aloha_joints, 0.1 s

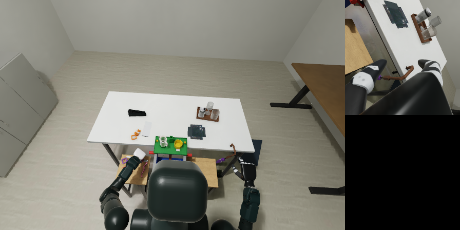R joints 4 -30 -33 -25 -42 -3 18, 390 -387 180, 80 35 -48, 60 -41 69, 48, tips 10 63 189, 26 128 188, 7 87 132, -14 98 127, -34 112 121. L joints -25 29 -25 5 78 -4 -38, 447 272 -103, 3 -2 -100, 99 -14 3, 23, tips 11 102 182, 1 133 195, 15 94 146, 37 102 140, 57 114 132. Camera -41 1 1134, 62 4 -78, 10 -99 2
[-0.439, 0.499, -0.428, 0.083, 1.360, -0.075, -0.667, 0.23, 0.011, 0.102, 0.182, 0.001, 0.133, 0.195, 0.015, 0.094, 0.146, 0.037, 0.102, 0.140, 0.057, 0.114, 0.132, 0.071, -0.528, -0.585, -0.443, -0.736, -0.044, 0.309, 0.49, 0.010, 0.063, 0.189, 0.026, 0.128, 0.188, 0.007, 0.087, 0.132, -0.014, 0.098, 0.127, -0.034, 0.112, 0.121]

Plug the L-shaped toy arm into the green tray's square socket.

[-0.423, 0.562, -0.359, -0.058, 1.261, -0.087, -0.711, 0.04, 0.011, 0.102, 0.182, 0.001, 0.133, 0.195, 0.015, 0.094, 0.146, 0.037, 0.102, 0.140, 0.057, 0.114, 0.132, 0.053, -0.506, -0.597, -0.440, -0.704, -0.067, 0.266, 0.55, 0.010, 0.064, 0.189, 0.026, 0.128, 0.188, 0.007, 0.087, 0.132, -0.014, 0.098, 0.127, -0.034, 0.112, 0.121]
